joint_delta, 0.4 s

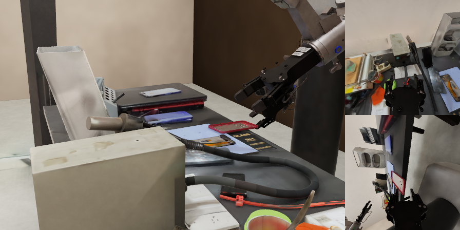R joints -45 9 -16 -56 97 -10 54, 69 -185 13, 89 17 -43, -43 -7 -90, 41. L joints 36 14 3 -120 -8 28 1, 365 236 213, 81 -10 -57, -14 -99 -2, 70. Camera 709 778 384, -33 -90 -30, -94 34 0

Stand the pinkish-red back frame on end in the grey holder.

R513494501526502502513501
